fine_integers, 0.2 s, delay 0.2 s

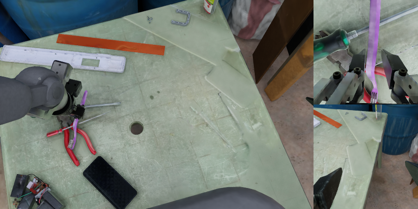R 294 -453 243, 75 30 -60, 38 -93 2, 88. L 445 172 41, 12 -7 -99, -48 -87 0, 23. Camera 103 8 916, 34 -8 -94, -24 -97 0
29378,-45345,24334,-26191,-5257,-13235,8820,44530,17209,4148,30034,-7769,2119,2256

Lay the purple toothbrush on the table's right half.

29378,-45345,24334,-26191,-5257,-13235,8820,44539,17256,4592,30030,-7783,2138,0
